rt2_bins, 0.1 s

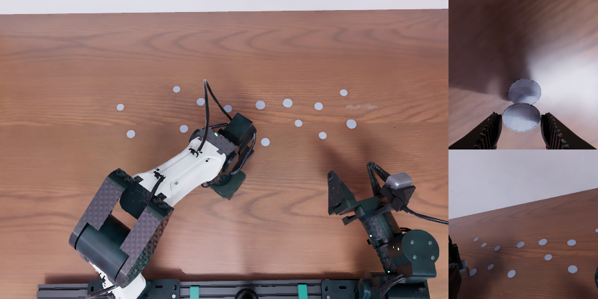R 233 -199 187, 94 33 -7, 29 -90 -34, 96. L 252 66 32, -1 -1 -100, -60 -80 1, 24. Camera 30 25 906, 33 4 -94, 0 -100 -4

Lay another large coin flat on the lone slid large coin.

0 128 128 128 128 128 128 0 127 128 127 128 129 129 219
